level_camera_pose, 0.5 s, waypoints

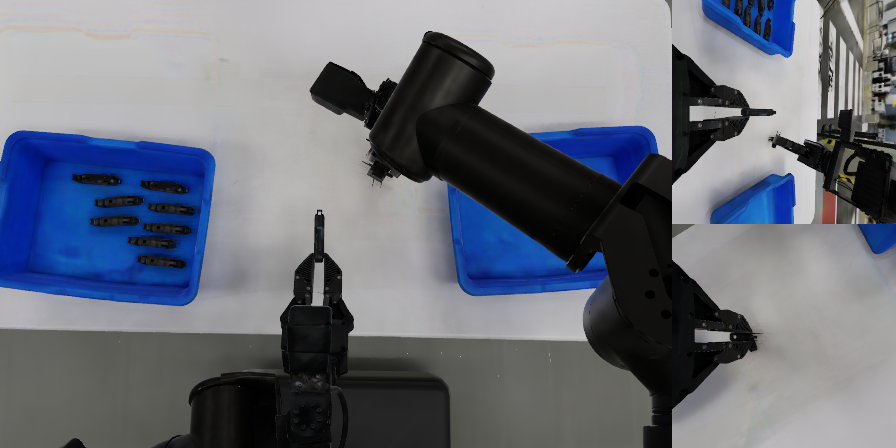R 74 818 213, -7 100 2, 51 2 86, 13. L -22 736 49, 1 61 79, 100 -1 -1, 13. Camera 851, 0 99 14, 100 0 0
R518704303493600502551502586013 L494684262501561579600499499013

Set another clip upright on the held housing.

R505684296494599509590501544000 L494684262501562579600499499000
